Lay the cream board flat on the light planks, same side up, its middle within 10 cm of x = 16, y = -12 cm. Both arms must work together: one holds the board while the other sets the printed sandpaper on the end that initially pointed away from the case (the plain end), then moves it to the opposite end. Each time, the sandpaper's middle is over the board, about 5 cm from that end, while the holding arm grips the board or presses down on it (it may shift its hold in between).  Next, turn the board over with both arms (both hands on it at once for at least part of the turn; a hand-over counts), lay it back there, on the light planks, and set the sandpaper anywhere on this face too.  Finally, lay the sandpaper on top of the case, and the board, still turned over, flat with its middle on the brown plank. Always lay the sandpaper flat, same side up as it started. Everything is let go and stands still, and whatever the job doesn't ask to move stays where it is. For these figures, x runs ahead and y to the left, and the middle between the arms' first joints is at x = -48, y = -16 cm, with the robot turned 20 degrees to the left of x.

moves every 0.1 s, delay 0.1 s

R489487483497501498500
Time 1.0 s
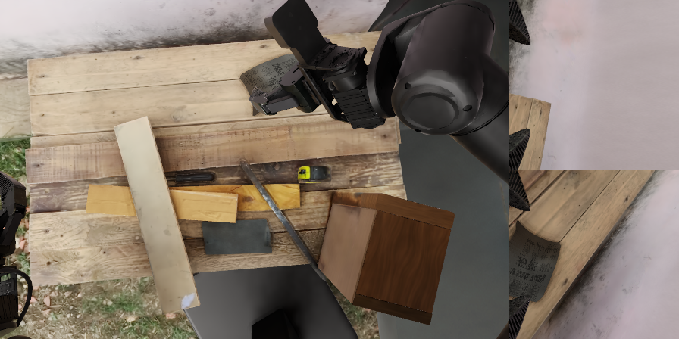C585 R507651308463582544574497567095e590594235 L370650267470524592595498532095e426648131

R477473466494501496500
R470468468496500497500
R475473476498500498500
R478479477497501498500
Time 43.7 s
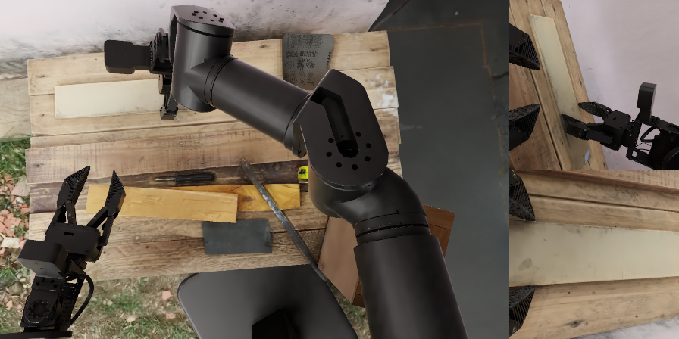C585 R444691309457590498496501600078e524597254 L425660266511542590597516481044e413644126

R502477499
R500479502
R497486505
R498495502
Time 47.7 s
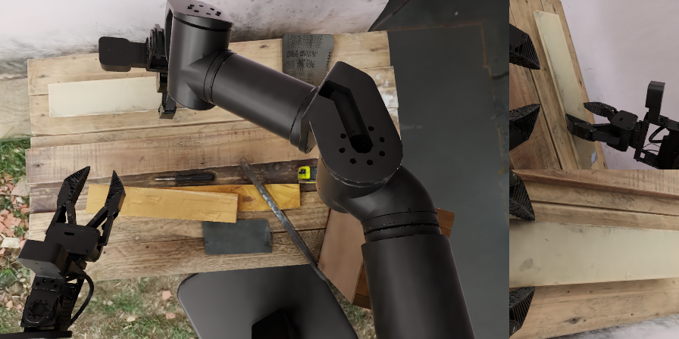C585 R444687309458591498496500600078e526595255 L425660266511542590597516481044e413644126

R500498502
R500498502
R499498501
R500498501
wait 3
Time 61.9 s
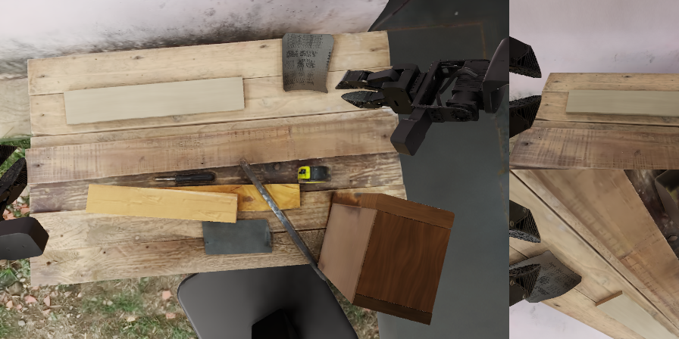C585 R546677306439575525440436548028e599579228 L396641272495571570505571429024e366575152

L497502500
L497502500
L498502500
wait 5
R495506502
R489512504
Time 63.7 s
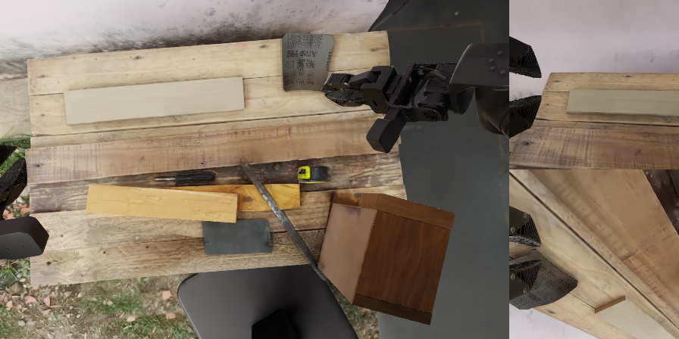C585 R540685309440576526440436548014e596585231 L396641272495571570505570429024e366575152

R498501500500500501490
R499501500499500500493
R500502499499500499493
R500502499499499499493
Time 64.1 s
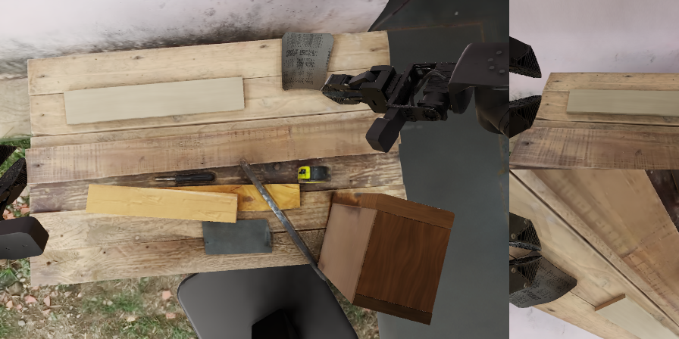C585 R539685309439575527441435548008e596585231 L396641272495571570505570429024e366575152

R497488501
R495474502
R491458506
R491451511501501501494
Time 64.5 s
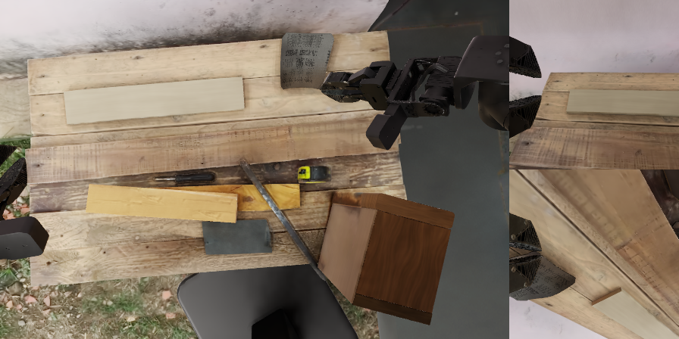C585 R537680309440576524440437549006e597583231 L396641272495571570505570429024e366575152

R493456510
R498465506
R499480503
R500490504
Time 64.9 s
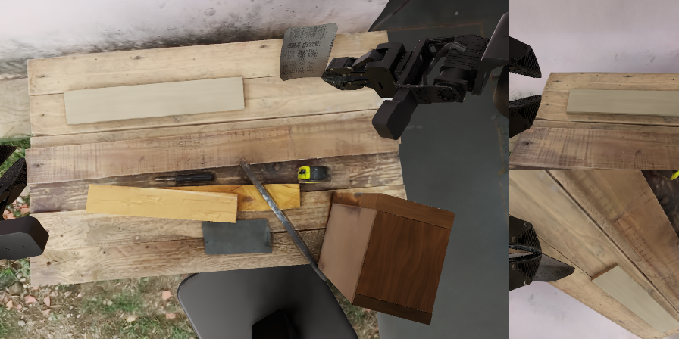C585 R535666311440576525441436549003e599577229 L396641272495571570505570429024e366575152

R499496502
R499497502
R499497502
R499497501
R499497501
R500498501
hold
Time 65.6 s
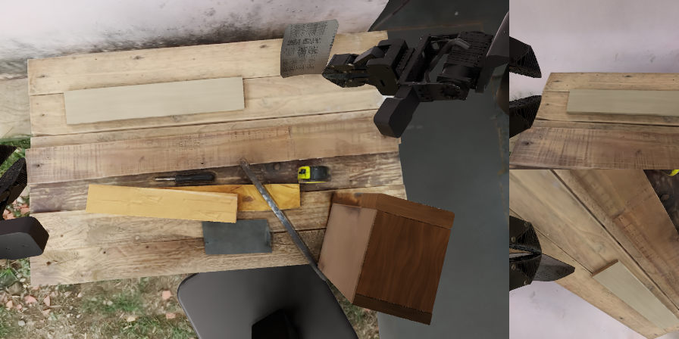C585 R535665312440575526441436549002e600576229 L396641272495571570505570429024e366575152

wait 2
R486498495500497499498
R472497490500495499498
R462496487500495500498
R462498486500495500498
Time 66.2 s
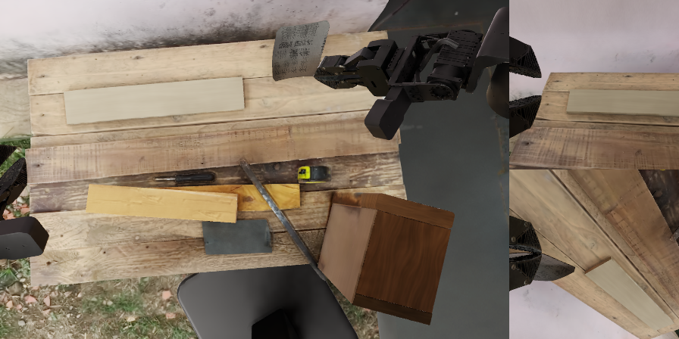C585 R529664310440576524438437547002e599576229 L396641272495571570505570429024e366575152

R462497486500494500498
R462497487500494500498
R461497487500494500498
R461497486500494500498
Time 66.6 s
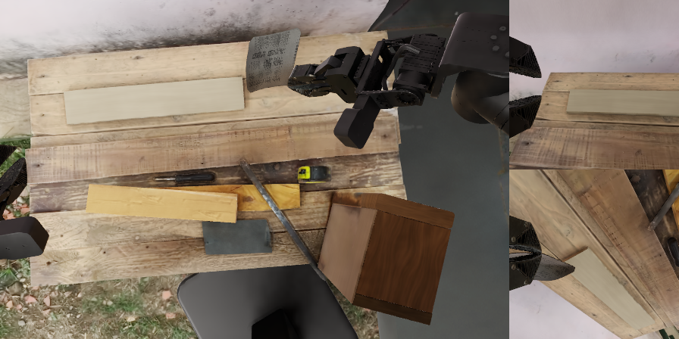C585 R517663305439577520435437543002e598578230 L396641272495571570505570429024e366575152

R461497486500494500498
R462496486500495500498
R461496487499495500498
R461496486499494500498
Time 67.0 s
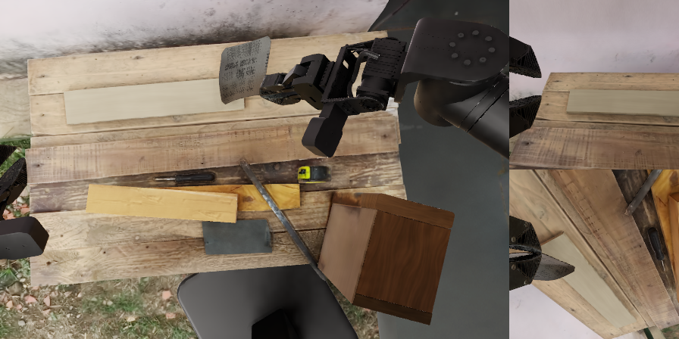C585 R503662301438577515432438539002e595581233 L396641272495571570505570429024e366575152

R461497487500494501498
R461497487500494501498
R471507489500496500498
R479516492
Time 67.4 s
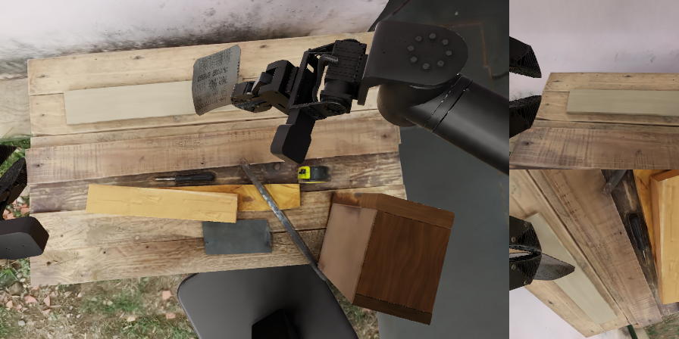C585 R488661296438578510429439533002e590586238 L396641272495571570505570429024e366575152

R494528493
R504535492e496515498
R508526494e499512497
R506523493
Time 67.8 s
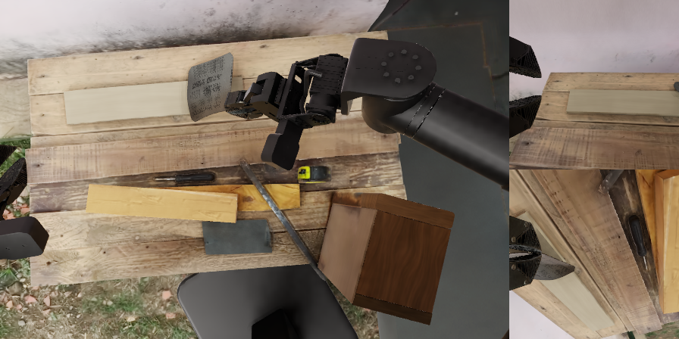C585 R486670295437577510428438532002e588590239 L396641272495571570505570429024e366575152

R506523494
R507526493
R506520493
R505519493
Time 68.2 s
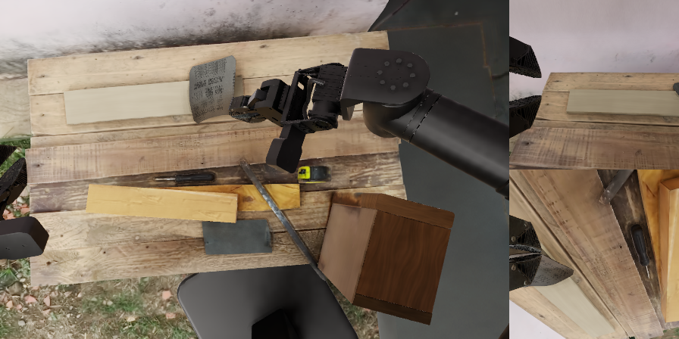C585 R487675294436576510429437532003e588592238 L396641272495571570505570429024e366575152

R505519494
R505520494
R504518495
R504517496
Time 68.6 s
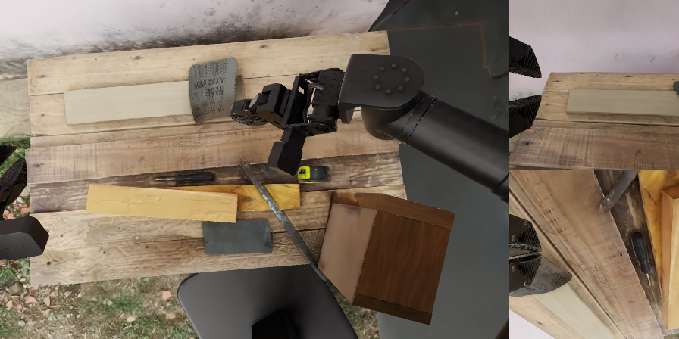C585 R487679293436577510429437532005e587594238 L396641272495571570505570429024e366575152

R504516496
R503513496
R503509496499499498528
R503505496499499499528
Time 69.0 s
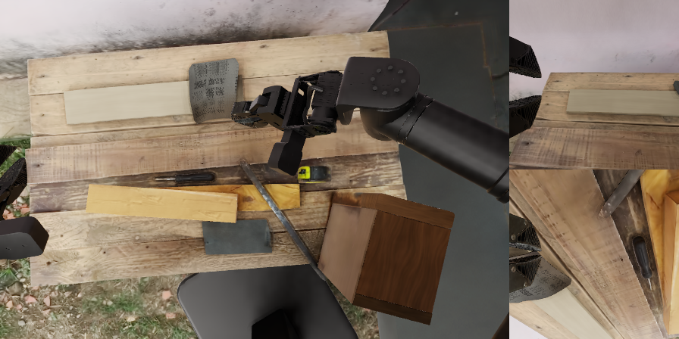C585 R488681293436577510429437532006e587595238 L396641272495571570505570429024e366575152

R502502497499499500522
R500501499500500500509
hold
hold
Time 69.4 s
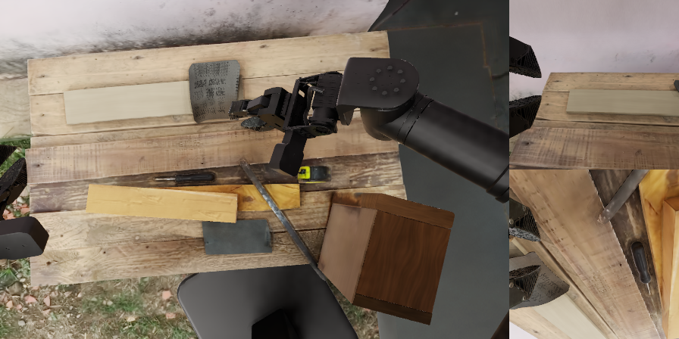C585 R488682292437577508428438532032e587595238 L396641272495571570505570429024e366575152

hold
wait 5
R498501502500508500495
R495502505500515500495
R495501497499509500468
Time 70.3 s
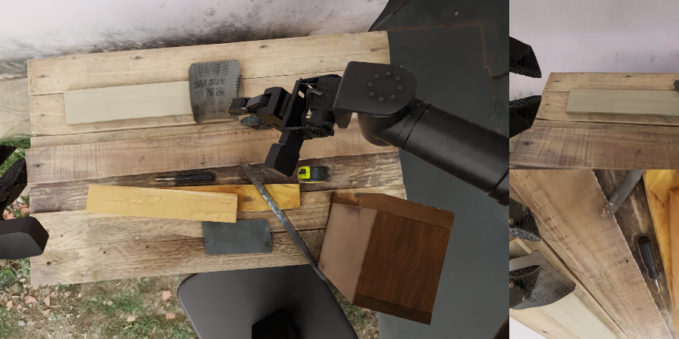C585 R488683294438578514431438537030e587595237 L396641272495571570505570429024e366575152

R498500495499502500471
R500500500499500500480
R501501500499501500492
R501502500500501500492
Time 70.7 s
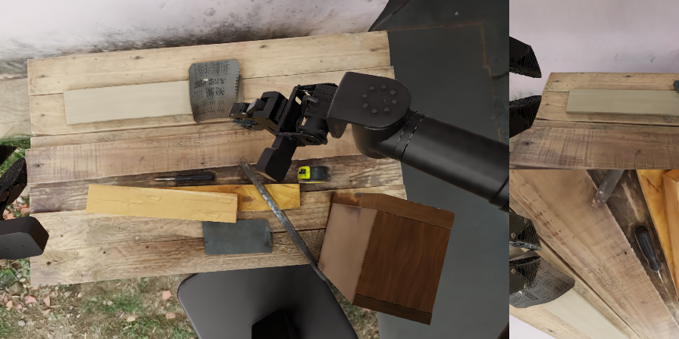C585 R487683293439577517433438541009e588595236 L396641272495571570505570429024e366575152

R501502500500500499492
R500488501
R497474503
R490459507
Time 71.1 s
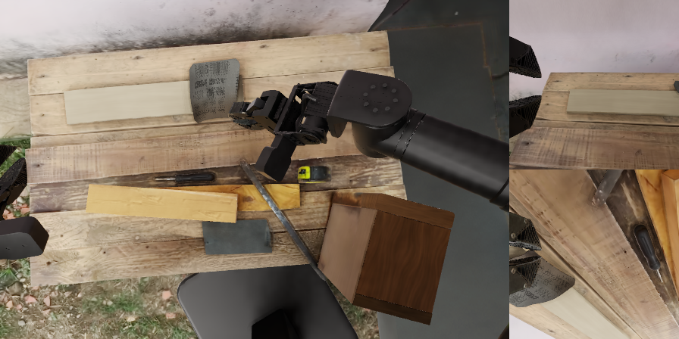C585 R487680293440578516432439542008e588594237 L396641272495571570505570429024e366575152

R485452510501500501494
R488455508
R492459506
R496475504
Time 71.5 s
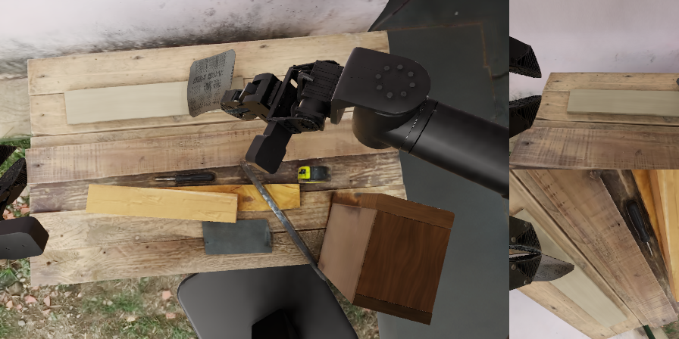C585 R484665295440578515432440542002e589590237 L396641272495571570505570429024e366575152

R496488503
R498496500
R498496500
R498497500
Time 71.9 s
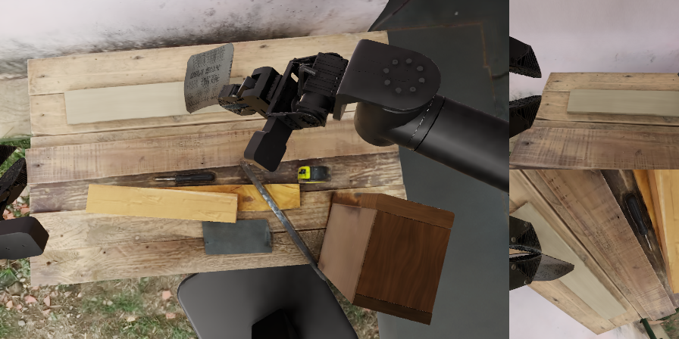C585 R483661296440578516432439541002e590588237 L396641272495571570505570429024e366575152

R497497500
R498497501
R499498501
hold
hold
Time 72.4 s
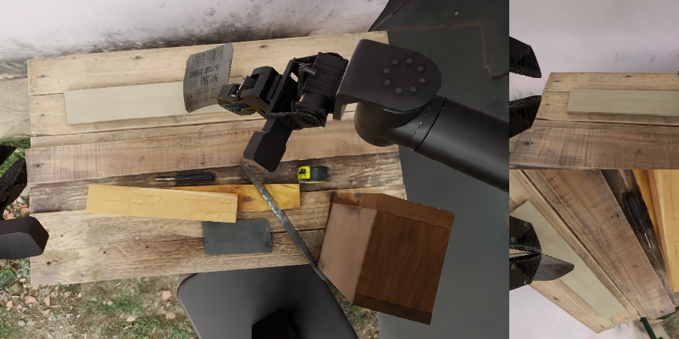C585 R483661296439578516433439541002e590588237 L396641272495571570505570429024e366575152

hold
R514484487
R528469474499501499498
R539463470500501497498
R540464470500501497498
R540464470
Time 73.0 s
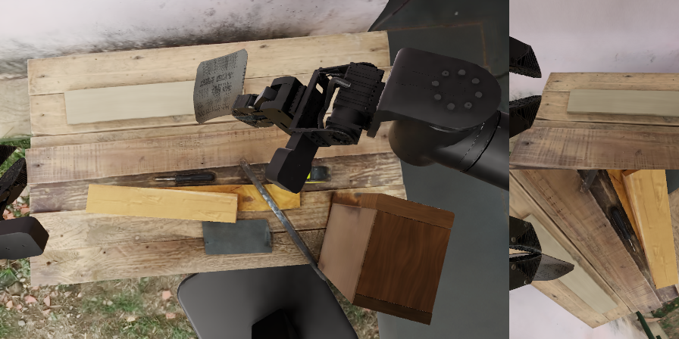C585 R492649286440578516433439543002e599574229 L396641272495571570505570429024e366575152

R540463469500501497498
R540462470500501497498
R539462470
R540463471500501497498
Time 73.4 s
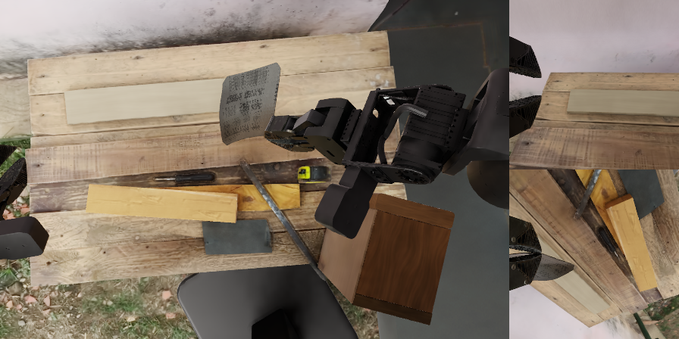C585 R506633273441579515432441544002e606554211 L396641272495571570505570429024e366575152

R540462471499501497498
R539461471
R539462472500502498498e491468438
R539462471500502497498e487473439
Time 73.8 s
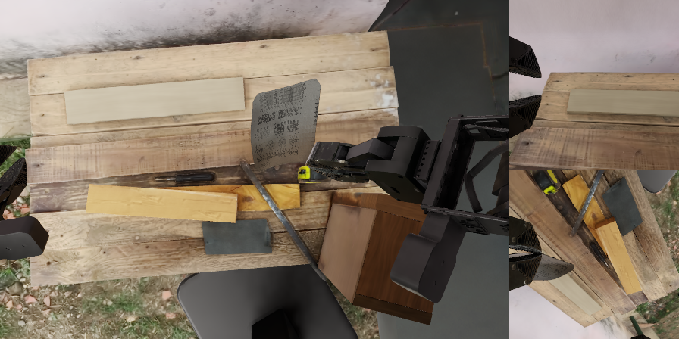C585 R520618260442581513431443545002e606540189 L396641272495571570505570429024e366575152

R540463471500502497498
R539464473501502498498
R538467474501503498498
R533476475501502498498
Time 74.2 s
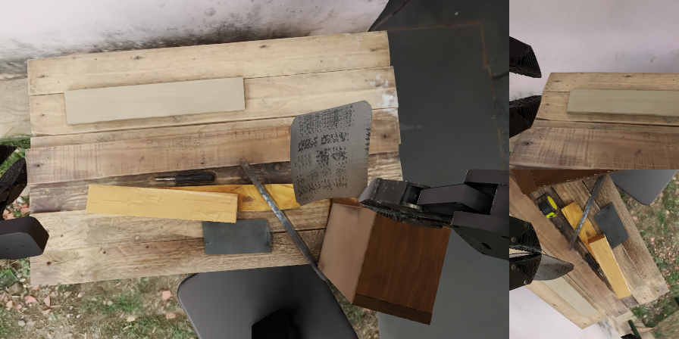C585 R532605248445582513429446545002e601532169 L396641272495571570505570429024e366575152

R530484477
R520491484
R519497483500502499498
R521501476
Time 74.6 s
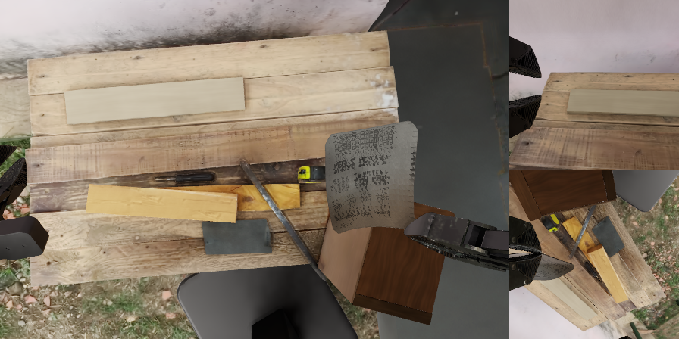C585 R543598237446583514429447546002e595532155 L396641272495571570505570429024e366575152

R525501473
R526501473499502500498
R526501473
R526502473
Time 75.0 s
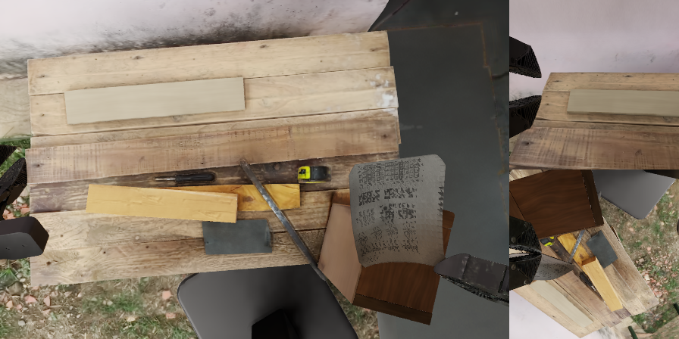C585 R552598226447584513429448547002e592535146 L396641272495571570505570429024e366575152

R523506476500501499499
R520509479e498520481
R514519486e505529485
R508527493
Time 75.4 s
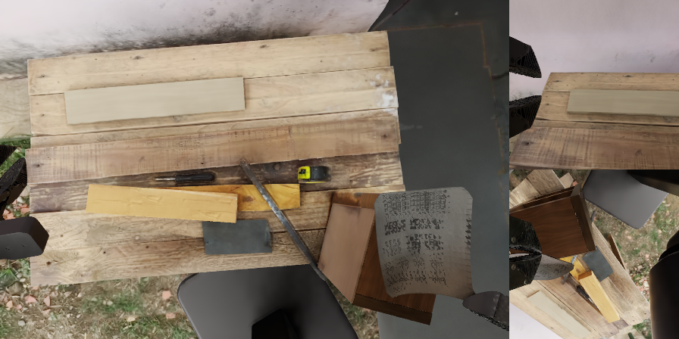C585 R560600217448585512428449548002e589539139 L396641272495571570505570429024e366575152

R508531494
R509531494
R510530493
R512533492
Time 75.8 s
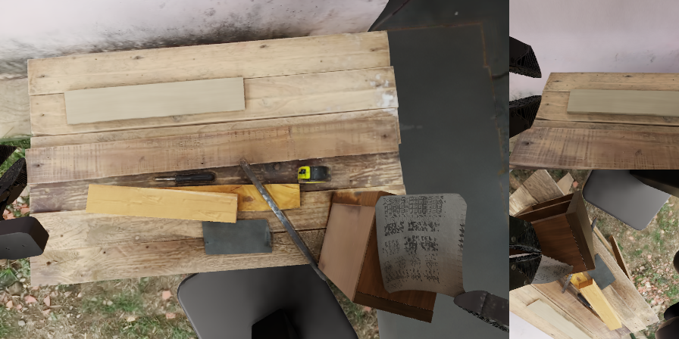C585 R564613214447584514429448548003e592552136 L396641272495571570505570429024e366575152

R509532494500500499530
R506530497500500499529
R508506498500500501522
R513484498500500501509
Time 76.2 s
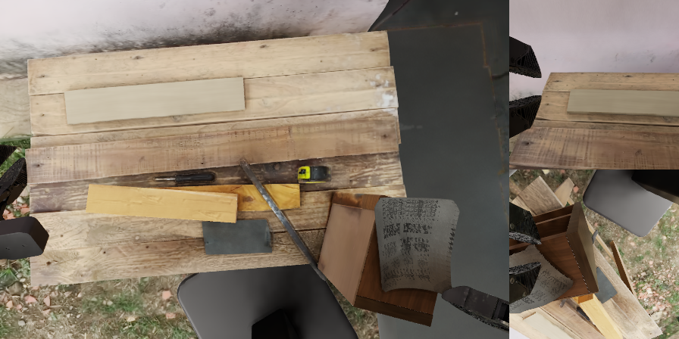C585 R567623211448584514429448548027e594560134 L396641272495571570505570429024e366575152

R515463497
R513450496e492456506
R509463497498500498540
R506483498498501498540
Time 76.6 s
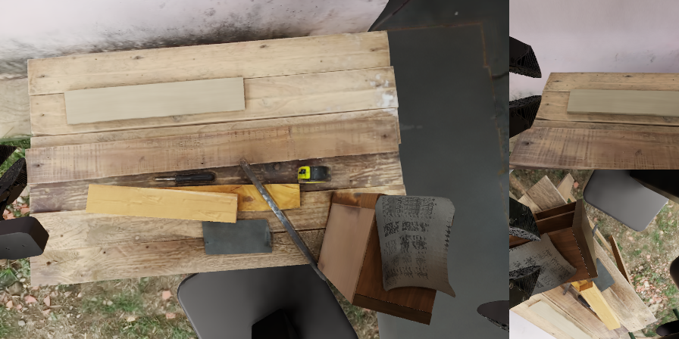C585 R571610211446583514430446547032e593552136 L396641272495571570505570429024e366575152

R502495498499500499540
R502499498500500499535
R501500499500500499523
R501500499500500499514
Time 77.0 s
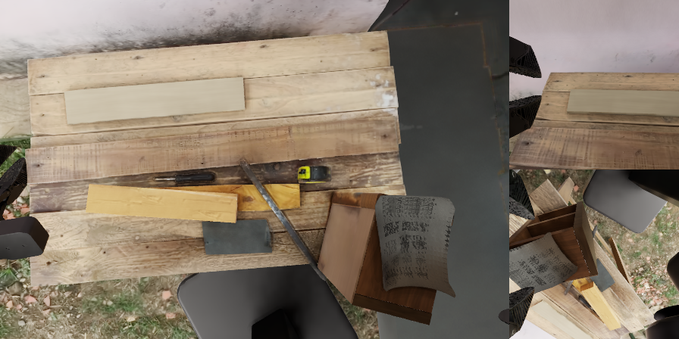C585 R572606210447584514429448548080e592547137 L396641272495571570505570429024e366575152

R501500499500500500505
hold
hold
hold
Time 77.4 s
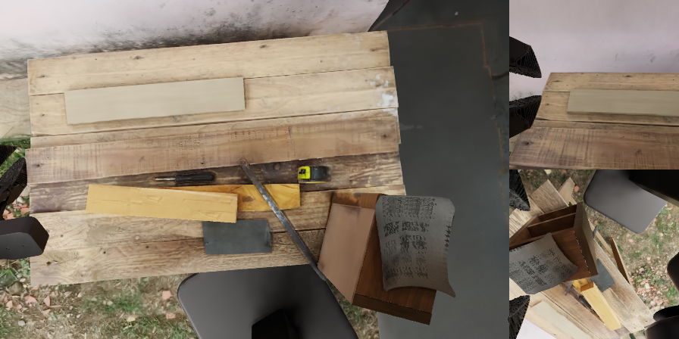C585 R572606210448584514429448548095e591547136 L396641272495571570505570429024e366575152

hold
R500501502e501499502
R500501508499501501500e505500505
R499500517499502503500e510502511
R497500526499503505500e515504517
R495501535499504507500e518505522
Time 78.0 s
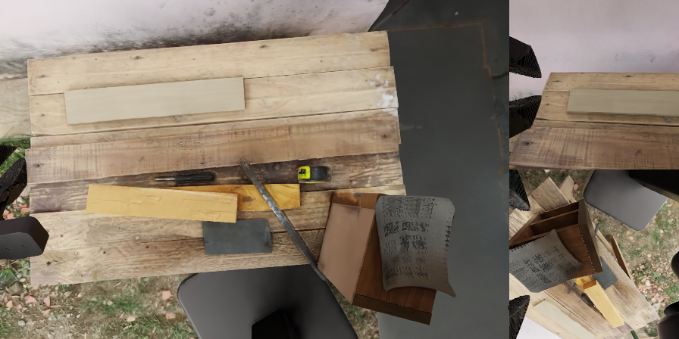C585 R572606213447583514431447549095e593547138 L396641272495571570505570429024e366575152

R493502542498505509500e522507529
R491503549497506510500e524509535
R488505555496506510500e524511540
R484507561496506511500e524513546
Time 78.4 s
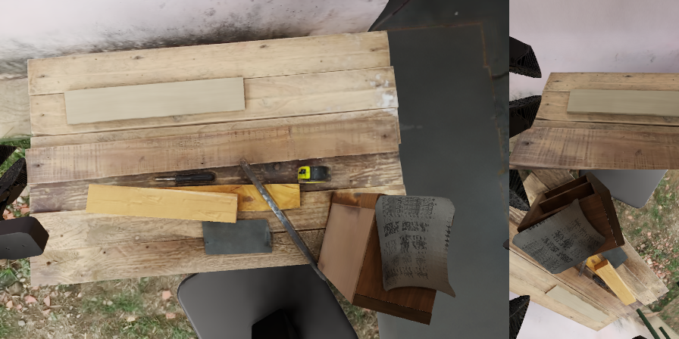C585 R570607232438576517443441557095e602550151 L396641272495571570505570429024e366575152

R480509566495507511500e522515552
R476512569493508511500e519517557
R470516571491507511500e515519562
R464521572490507510500e510521567
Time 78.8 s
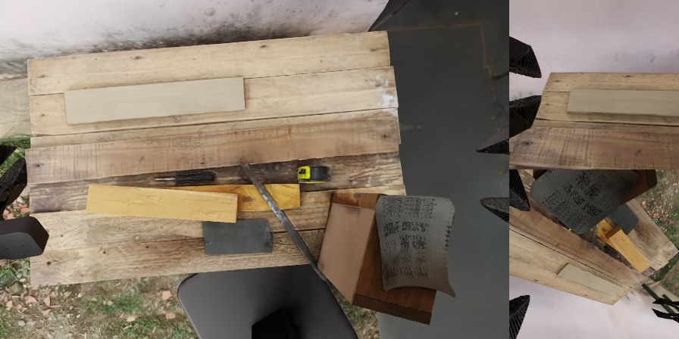C585 R564610259429568520460438568095e610556171 L396641272495571570505570429024e366575152

R458525572489508509500e504521568
R452529569488508508500e497522569
R446533565487507506500e490522571
R440537560487507505500e483523571
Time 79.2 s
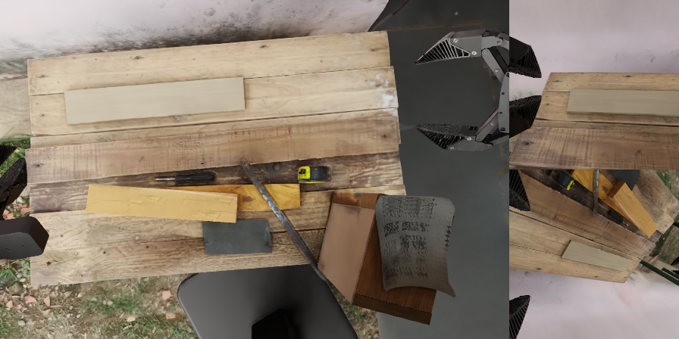C585 R552619285424562520475445580095e613563193 L396641272495571570505570429024e366575152

R434540554487506503500e476522569
R430544546486505501500e468522567
R426545538486505499500e462521563
R426548528486505497500e457520557
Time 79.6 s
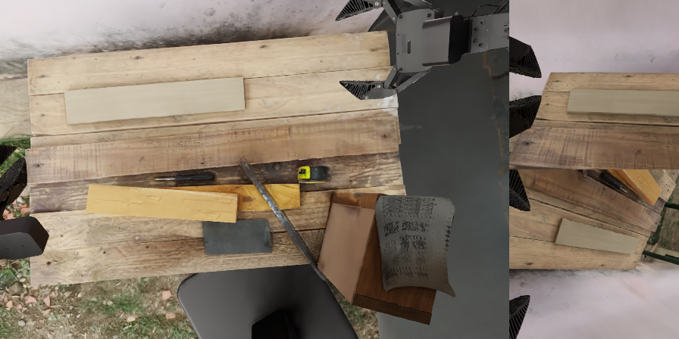C585 R526638310424563517489462592095e603572223 L396641272495571570505570429024e366575152

R425547518487504495500e453518552
R426544510488503494500e449516547
R427539504489502493500e446514541
R432539497490501492500e446513535
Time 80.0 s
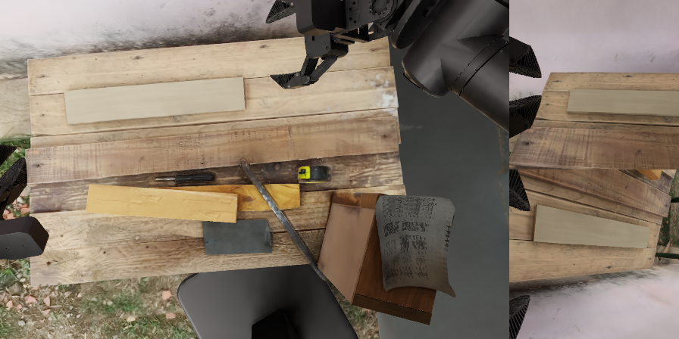C585 R502654318429570511494478597095e588578241 L396641272495571570505570429024e366575152

R436535490491501492500e447512528
R442532486492501492500e449510522
R448528483494500492500e452508517
R455524482495499491500e455506513
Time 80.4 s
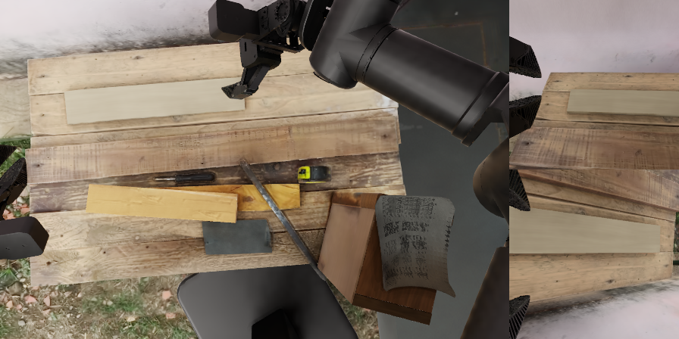C585 R477671316439579503496494600095e566584254 L396641272495571570505570429024e366575152

R462520481496499492500e460504509
R468515483497500494500e467503506
R476512486498500495500e474502504
R482508489498500496500e480502502
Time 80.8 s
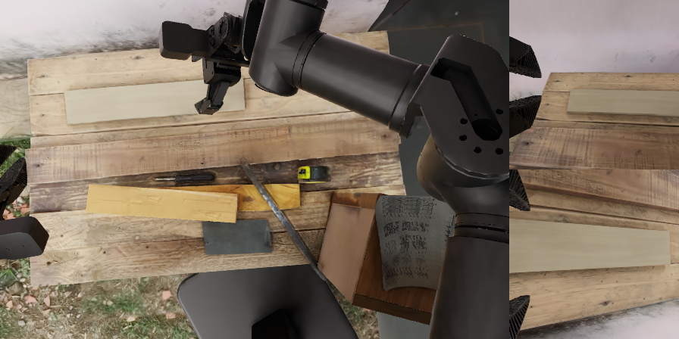C585 R464678310447585498496499600095e553585257 L396641272495571570505570429024e366575152

R489504493e487501501
R494501497e494500501
hold
hold
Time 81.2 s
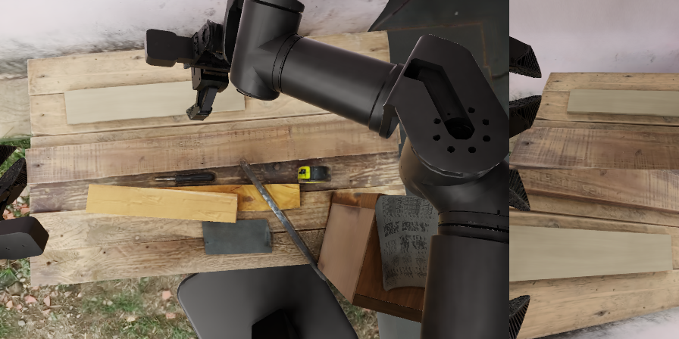C585 R460681308450586497496501600095e547586258 L396641272495571570505570429024e366575152

R499499500
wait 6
R493513499
R487524498
R489522494
R491519495
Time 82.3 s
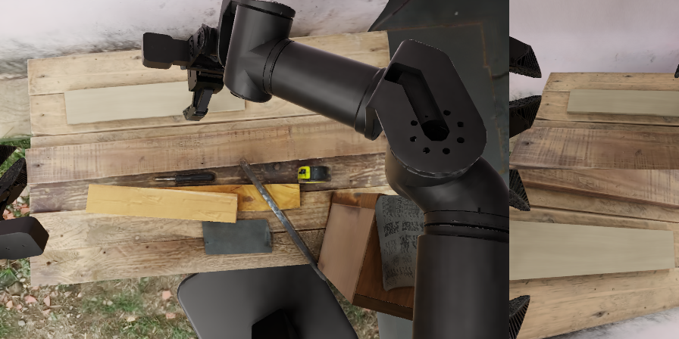C585 R457685308450586497496501600095e543589258 L396641272495571570505570429024e366575152

R491519499
R493515497
R496509496
R498504499
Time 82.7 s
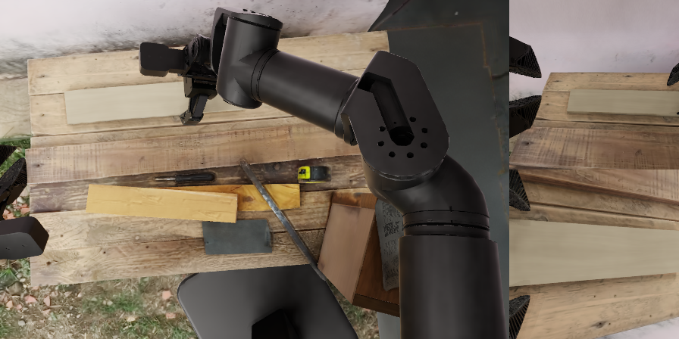C585 R454691307450587497496501600095e539592257 L396641272495571570505570429024e366575152

R499503499500499500460
R499502498500499500460
R500501498500499500460
R500502498500499500460
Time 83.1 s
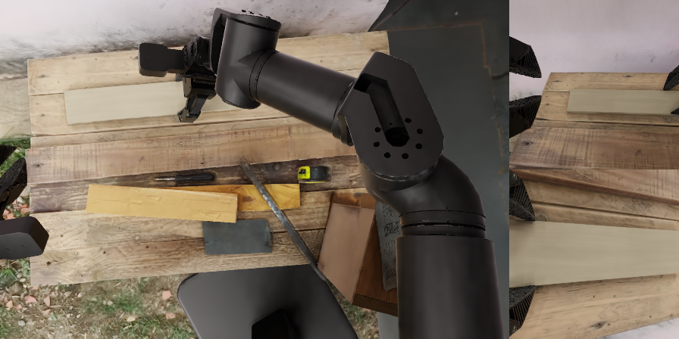C585 R453691308450586497496501600077e538593257 L396641272495571570505570429024e366575152

R500502498500500500460
R500502498500500500460
R500486498
R501471499
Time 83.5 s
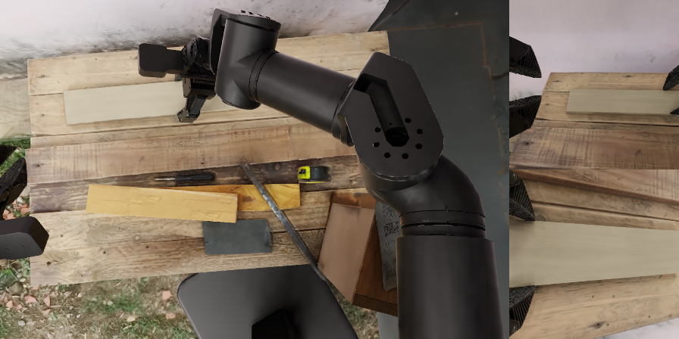C585 R453691308450586497495500600077e538593257 L396641272495571570505570429024e366575152

R499474504
R498484507
R499495502
R500496502
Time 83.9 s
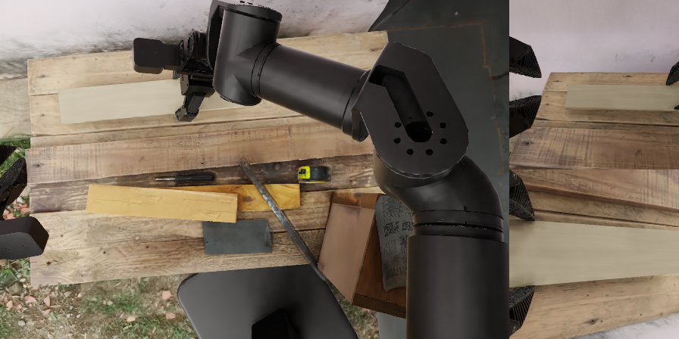C585 R454685307450587497495501600077e541589258 L396641272495571570505570429024e366575152

R500496502
R500496503
R499497502
R499498502
